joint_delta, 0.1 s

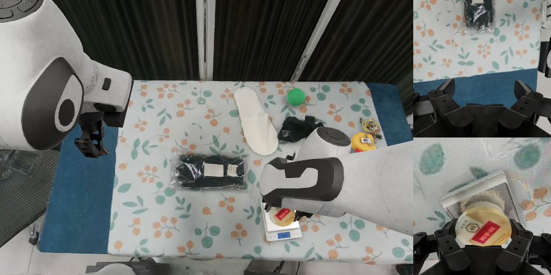R joints 19 0 -10 -168 16 148 -36, 239 -195 40, -33 9 -94, -26 -97 0, 72. L joints 0 -41 0 -153 -1 113 46, 332 243 319, 1 -1 -100, -100 3 -1, 85. Camera 96 25 864, 40 2 -92, 7 -100 2

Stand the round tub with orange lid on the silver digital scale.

R499503499503500499498460
